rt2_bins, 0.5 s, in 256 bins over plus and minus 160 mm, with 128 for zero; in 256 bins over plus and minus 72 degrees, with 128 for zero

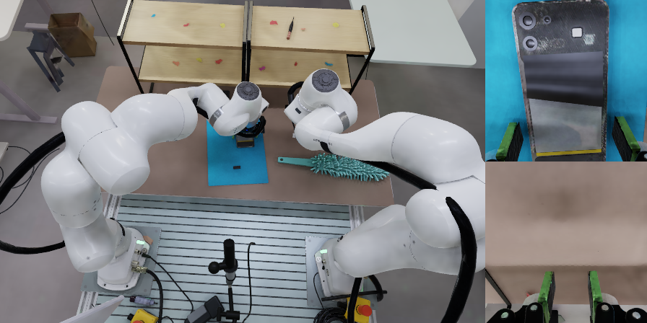R 465 -232 117, 28 0 -96, -1 100 0, 36. L 433 -28 8, 14 1 -99, 11 -99 0, 87. Camera -170 -28 1041, 43 0 -90, 4 -100 2

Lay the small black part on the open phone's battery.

0 128 128 128 128 128 128 149 113 129 157 128 128 111 1
